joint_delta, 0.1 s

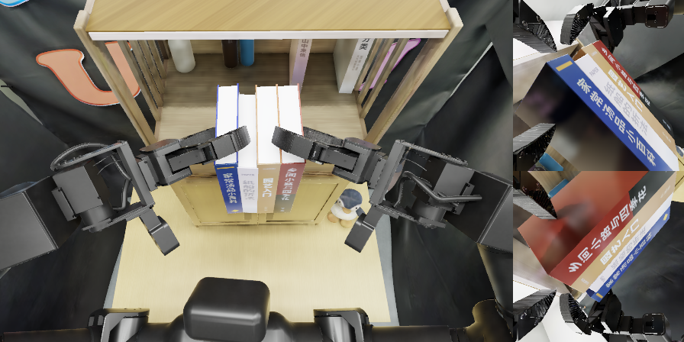R joints -2 -119 -52 -96 -21 -45 31, 345 -94 966, 52 83 -22, -48 49 73, 105. L joints -7 136 49 -106 27 -26 -22, 345 -18 964, 56 -80 -22, 45 51 -73, 105. Camera 61 -46 1408, 43 -1 -90, 0 -100 1

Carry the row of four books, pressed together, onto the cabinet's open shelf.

R530474487536507477456500 L527525516535493486531500
